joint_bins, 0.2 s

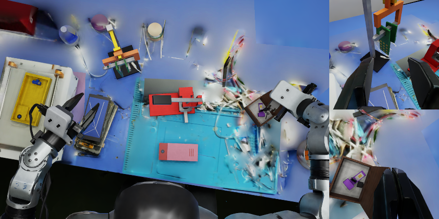R joints -28 -70 9 12 14 15 58, 322 -292 119, 51 31 -80, 79 -53 30, 0. L joints 17 60 36 -40 -65 33 -19, 262 188 206, 80 -51 -31, -53 -85 0, 40. Camera 159 8 873, 14 0 -99, 4 -100 1

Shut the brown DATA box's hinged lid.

127 131 123 143 135 129 132 0 129 129 130 128 127 128 128 125
